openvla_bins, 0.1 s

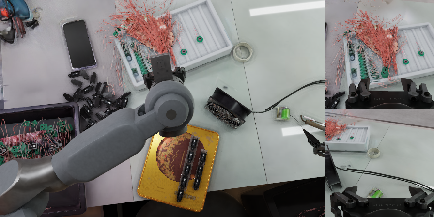R 415 34 862, -33 -57 76, 91 -40 9, 102. L 3 -104 907, -3 -34 94, 98 -18 -3, 64. Camera 1000, 0 -25 -97

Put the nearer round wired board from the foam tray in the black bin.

128 128 128 128 128 128 255 138 121 132 117 129 124 138
